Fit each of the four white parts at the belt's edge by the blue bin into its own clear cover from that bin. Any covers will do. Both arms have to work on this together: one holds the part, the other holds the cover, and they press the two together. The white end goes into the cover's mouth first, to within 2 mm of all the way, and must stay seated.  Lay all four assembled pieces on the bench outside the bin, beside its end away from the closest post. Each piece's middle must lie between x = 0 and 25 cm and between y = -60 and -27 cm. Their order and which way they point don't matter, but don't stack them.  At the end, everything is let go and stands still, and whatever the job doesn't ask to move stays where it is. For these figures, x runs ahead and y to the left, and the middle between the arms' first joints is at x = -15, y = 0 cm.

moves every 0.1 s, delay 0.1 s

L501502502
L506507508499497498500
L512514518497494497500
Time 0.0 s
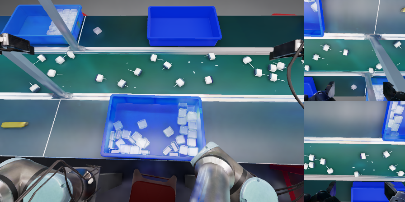C565 R593590324501589546400500501087 L401587329499587548400498501087

L521525529495490494500
L530537540493486492500
L539549549491483491500
L547562556489479489500
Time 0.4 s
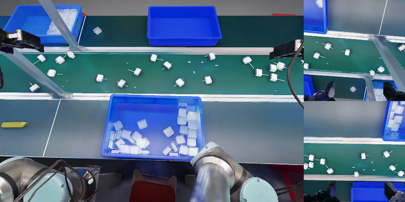C565 R593590324501589546400500501087 L405592335499589545400502493087

L554574560488475489500
L559586561487472489500
L563597559486470490500
L549578543489476492500
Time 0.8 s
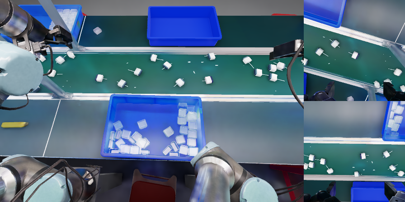C565 R593590324501589546400500501087 L417609350499593536404510473087

L551585539488475493500
L552592534488474494500
L556604532487471495500
L558613527487469496500
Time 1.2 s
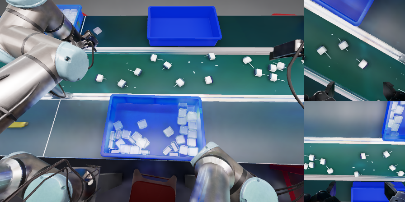C565 R593590324501589546400500501087 L430630360499596526413512452087

L544589519490475497500
L542590513490475498500
L539590507491476499500
L538593503491476500500
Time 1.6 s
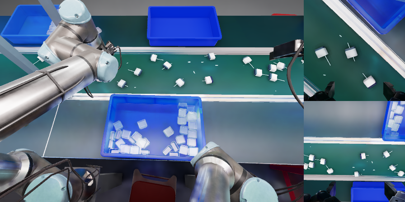C565 R593590324501589546400500501087 L442653366496599516427509432087

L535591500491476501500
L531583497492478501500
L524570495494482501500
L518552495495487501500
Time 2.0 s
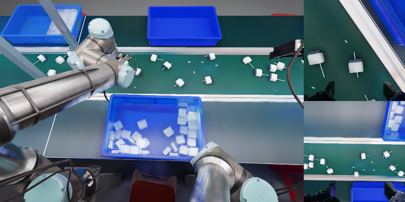C565 R593590324501589546400500501087 L450674366494599508441503419087

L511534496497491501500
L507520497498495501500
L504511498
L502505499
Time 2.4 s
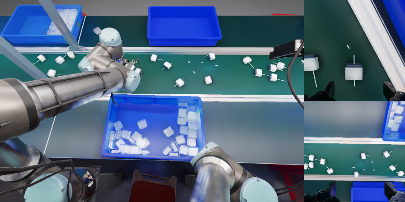C565 R593590324501589546400500501087 L454684365492600505449500414087

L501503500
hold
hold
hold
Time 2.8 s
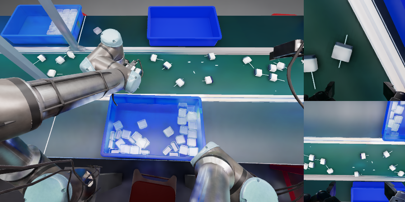C565 R593590324501589546400500501087 L454685365492600504450499414087

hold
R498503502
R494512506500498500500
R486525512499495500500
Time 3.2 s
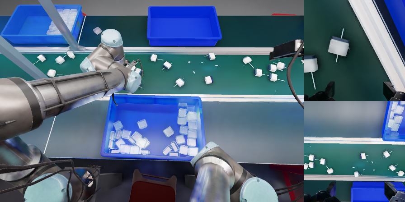C565 R593590324501589546400500501087 L454685365492600504450499414087

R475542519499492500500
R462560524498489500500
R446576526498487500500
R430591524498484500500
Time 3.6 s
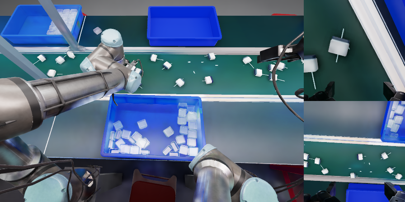C565 R588599328498589546400500495087 L454685365492600504450500414087

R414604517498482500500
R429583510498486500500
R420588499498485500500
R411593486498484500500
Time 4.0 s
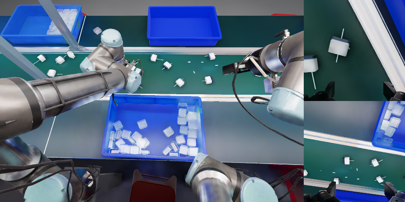C565 R570621334492590544402500482087 L454685365492600504449500414087

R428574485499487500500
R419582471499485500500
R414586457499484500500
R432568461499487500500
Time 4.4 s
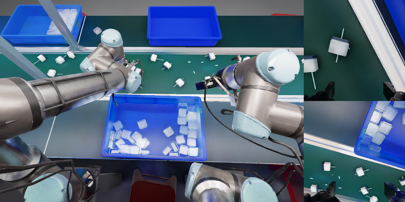C565 R551641330487590541405500470087 L454685365492600504449500414087

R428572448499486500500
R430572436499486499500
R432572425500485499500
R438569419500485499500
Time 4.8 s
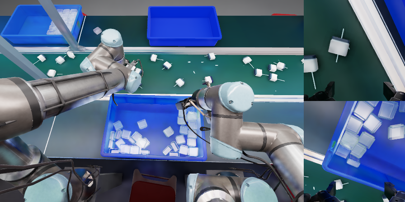C565 R533659319482590539409500459087 L454685365492600504449500414087

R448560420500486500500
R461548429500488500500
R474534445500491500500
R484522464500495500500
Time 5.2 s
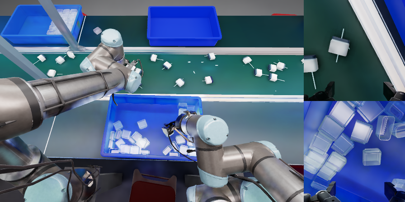C565 R520674301478591536414500448087 L454685365492600504449500414087

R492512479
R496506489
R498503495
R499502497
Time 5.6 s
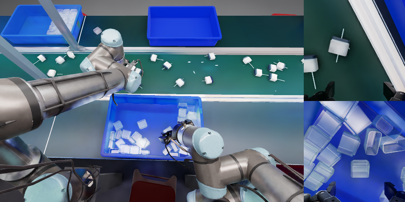C565 R517678294477590536416500446087 L454685365492600504449500414087

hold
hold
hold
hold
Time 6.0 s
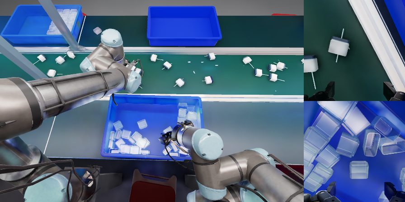C565 R517678293477590536416500446087 L454685365492600504449500414087

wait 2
L523501500500508500500
L566503498500521500500
L589504496500529500500
L579504496500525500500
L557503497500518500500
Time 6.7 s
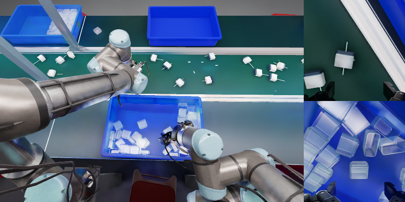C565 R517678293477591536416500446087 L465685365493600505439500421087

L533502498500511500500
L517502499500506500500
L509501499
L505501500
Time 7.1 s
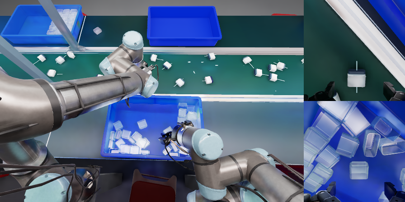C565 R517678293477591536416500446087 L475686364493600506430500429087

L502501500
hold
hold
hold
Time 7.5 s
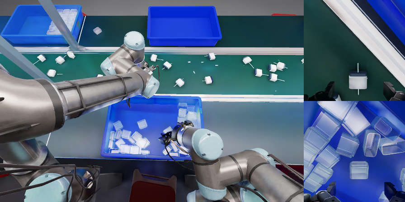C565 R517678293477591536416500446087 L476686364493600506429500430087

hold
R500503500500499500467 L501503498500499500474
R499507501500499500467 L502506497500499500474
R499511501500499500467 L504510495500499500474
R499515500 L505512493
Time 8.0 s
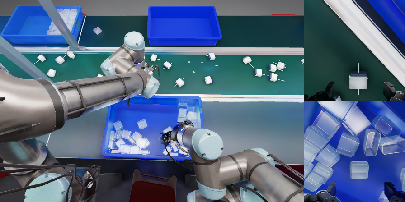C565 R517678294477590536416500445080 L477686364494600506429500429081

R500516500499499500482 L506513493500499500486
R500517500 L507514492
R500516499 L507513492
R500516499 L505514494
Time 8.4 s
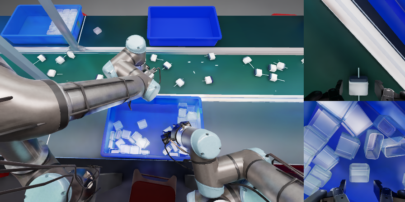C565 R516682294476591535417500445054 L478689362494600506430500429061

R500516499 L503514496
R500515499 L502514497
R500515499 L501514498
R500514499 L500513499
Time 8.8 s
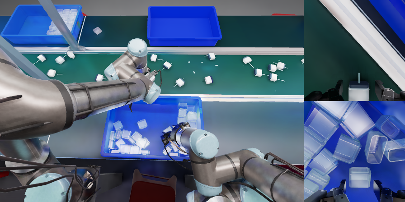C565 R516685294476591535417500444054 L479693361494600506430500429061

R500513499 L500512499
R500510498 L500510499
R500508498 L500509499
R500507498 L500508499
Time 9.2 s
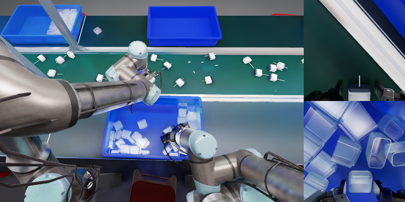C565 R516688294476591535417500444054 L479695361494600506430500429061

R500506498 L499508499
R500505499 L499507499
R500505499 L499506499
R501505499 L499506499
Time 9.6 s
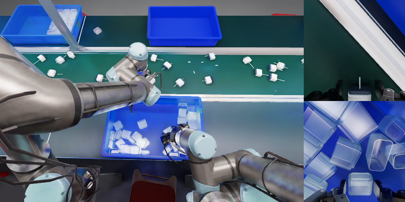C565 R516689294476591535417500444054 L479697361494600506430500429061

R501505498 L499505499
R501505498 L500505499
R500504498 L500504499
R500504499 L500504499
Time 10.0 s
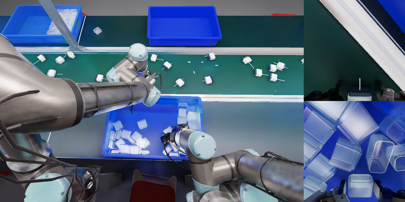C565 R516690294476591535417500444054 L479698361494600506430500429061

R500503499 L500503499
R500503499 L500503499
R500503499 L499503499
R500503498 L499503499
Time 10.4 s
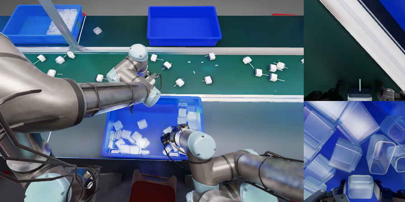C565 R516691294476591535417500444054 L479699361494600506430500429061

R500503498 L499503499
R500503498 L500502499
R501503498 L500502499
R501503499 L500502499
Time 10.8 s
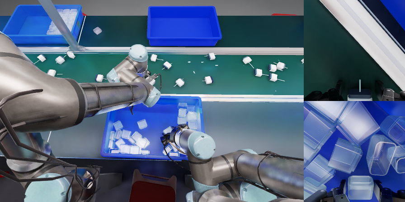C565 R516692294476591535417500444054 L479699361494600506430500429061

R501503499 L500503499
R500503499 L500503499
R500503499 L499503499
R500500500 L500500500
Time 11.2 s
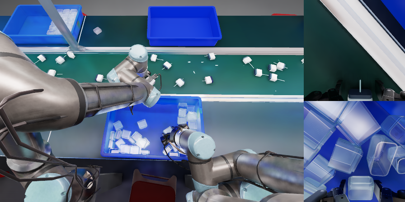C565 R516692294476590535417500444054 L479700361494600507430500429062

hold
R500499499 L500499500
L500498500
hold
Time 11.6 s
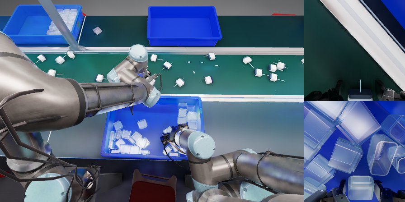C565 R516692294476591535417500444055 L479700361494600507430500429062

hold
hold
hold
hold
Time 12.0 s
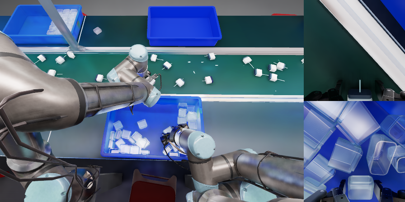C565 R516692294476591535417500444055 L479700361493600506430500429062

hold
R500498500501500500500 L500495500
R500496499 L499492499
R500496499 L499492499
R500497499 L499494499
R500498498 L499497499
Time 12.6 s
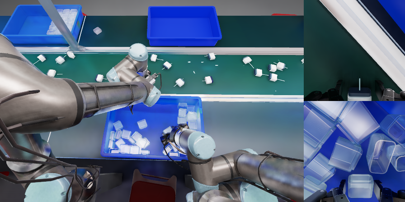C565 R516691294476590536417500444055 L479698361493600506430500429062

R500499499
R500500499500500500460 L499500500500500500460
R500500499500500500460 L499501500500500500460
R501501499500500500460 L499501500500500500460
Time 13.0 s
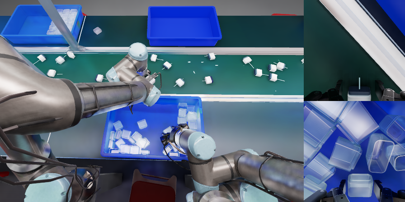C565 R516690294476590536417500444055 L479697361494600506430500429062

hold
R500497500500500500460 L499497500500500500460
R500494500500500500460 L500494500500500500460
R500481500500500500460 L500484500500500500460
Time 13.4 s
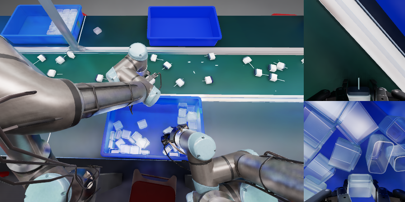C565 R516690294476590536417500444043 L479697361494600506430500429042

R500469501 L500475500500500500460
R500471501502493498490 L500477501499524501490
R500478501504487495490 L501482501497547503490
R500486501505481492490 L500489501496569504490
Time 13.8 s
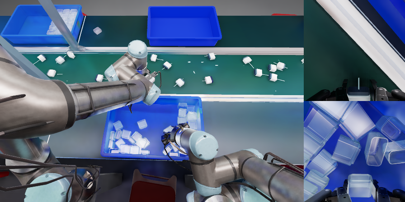C565 R516685294476590536418501443043 L479693361494600506426499433042

R500492501506477491490 L500494501495583505490
R500496501507474490490 L500497501494591505490
R500498501507473490490 L501498501494595506490
R493485517504476489490 L498487504498581502490
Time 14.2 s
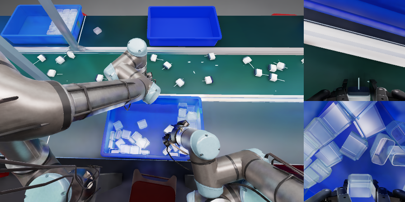C565 R516683294476590536429509430043 L479691361494600506401495487042

R486473533500479489490 L494475506502567497490
R479460548497483488490 L491465509505554492490
R475452557494485488490 L488458510507542489490
R473447561493486488490 L487454511508534487490
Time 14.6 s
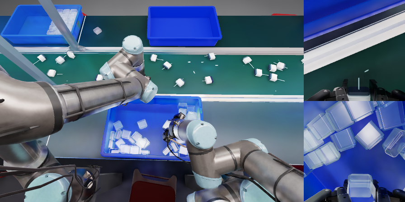C565 R514678300479592532445516418043 L478687362499600509411496545042

R472445563492486488490 L487452511508530486490
R472444564492486488490 L487452511508528485490
R472444565492487488490 L487451511507527485490
R472444565492487488490 L486451511507527484490
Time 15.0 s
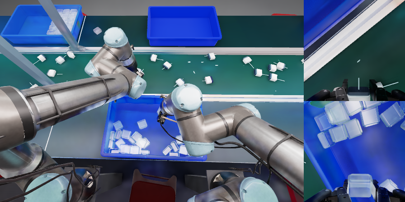C565 R507665315485596524456515411043 L474675365514598513426502567042

R472444565492487488490 L486451511508527484490
R472444566492487488490 L486450511508527484490
R472444566492487488490 L487449511508527484490
R472444566493487488490 L487449511508527485490
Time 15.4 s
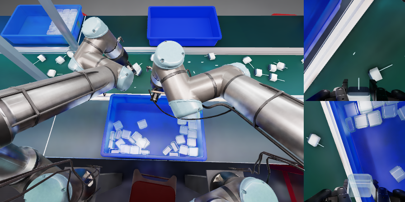C565 R501652331492598516467513406043 L471664367530595513443506582042

R472445565493487488490 L487449511508527485490
R472445565492487488490 L487449511508527485490
R472445565492487488490 L486449511508527484490
R472445565492487488490 L486449511508527484490
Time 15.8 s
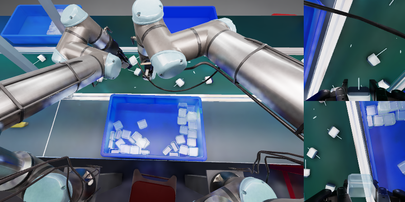C565 R494639347501600510479510403043 L468652370544589511464507593042

R472445565492486488490 L486449511508527484490
R472445565492486487490 L486449511508527484490
R472445565492486487490 L486450511508527485490
R479451549494490490490 L495451508506520488490
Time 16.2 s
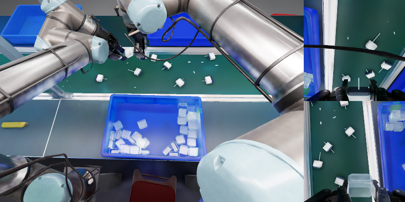C565 R488626363510599503491504401043 L465640372557582504487503599042

R486457532496493494490 L505451506504513492490
R492465517498496497490 L511455504502507495490
R496472508 L515460502501503498490
R498478503 L515466501
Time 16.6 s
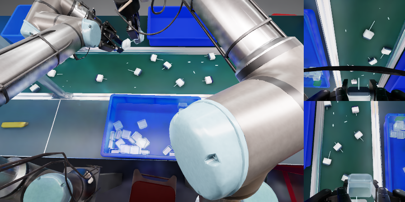C565 R484615373516599500497501400043 L465629374564577499501500600042

R499483501 L514472500
R499487501 L511479500
R500491500 L508484500
R500494500 L505489500
